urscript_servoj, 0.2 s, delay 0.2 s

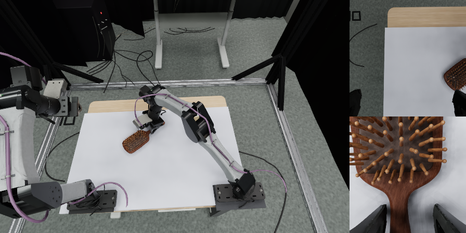R joints 42 153 136 -72 -24 -83, 333 80 15, -27 31 -91, 81 58 -4, 46. L joints 12 74 90 -78 6 11, 276 351 305, 48 0 -88, -1 -100 0, 90. Camera -141 -41 887, 53 -1 -85, -5 -100 -1
servoj([0.7248, 2.6669, 2.3675, -1.2640, -0.4236, -1.4545]) # right
rq_move(125) # right
servoj([0.2038, 1.2886, 1.5744, -1.3662, 0.1016, 0.1918]) # left
rq_move(0) # left

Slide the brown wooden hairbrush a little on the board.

servoj([0.6889, 2.6673, 2.3525, -1.2218, -0.5386, -1.5056]) # right
